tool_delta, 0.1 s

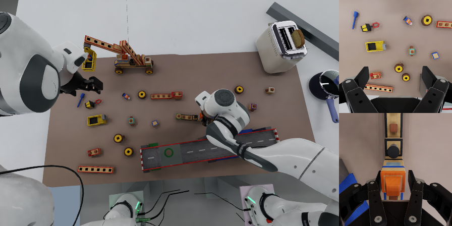R 203 871 184, 0 100 0, 8 0 100, 47. L -305 562 209, -3 100 2, 99 2 10, 87. Camera 934, 1 97 23, 100 -1 0

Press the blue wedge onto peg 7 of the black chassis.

R497498499500500500501 L500500500500500500501
